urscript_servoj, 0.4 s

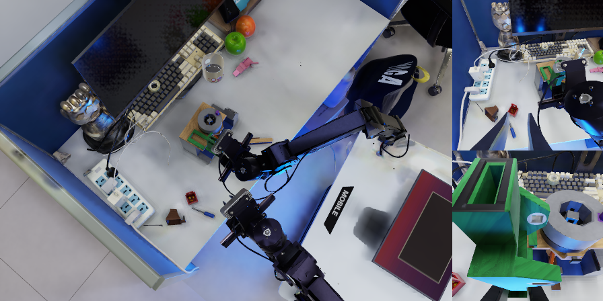R joints 51 126 107 -23 44 33, 458 63 163, 86 -3 -52, -4 -100 0, 16. L joints -18 61 70 -34 -1 0, 336 208 340, 85 -26 -45, -28 -96 1, 19. Camera 269 337 1332, 14 -23 -96, -86 -50 0
servoj([0.8957, 2.2068, 1.8680, -0.4002, 0.7729, 0.5680]) # right
rq_move(209) # right
servoj([-0.3152, 1.0590, 1.2172, -0.5994, -0.0129, 0.0042]) # left
rq_move(201) # left

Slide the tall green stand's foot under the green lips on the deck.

servoj([0.8816, 2.2254, 1.8964, -0.3934, 0.7635, 0.5449]) # right
rq_move(255) # right
